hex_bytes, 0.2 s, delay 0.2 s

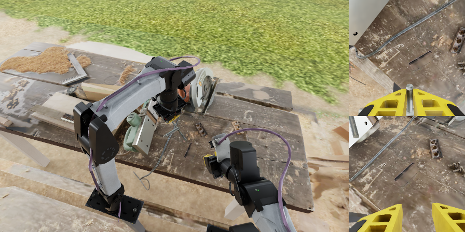R 138 600 303, -28 63 72, 93 0 37, 29. L -13 546 432, 3 99 11, 80 -9 59, 6. Camera 777, 0 78 63, 100 0 0

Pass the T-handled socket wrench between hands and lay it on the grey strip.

7C78D975E7637BD894B058EB7497BF7CB807798FFF
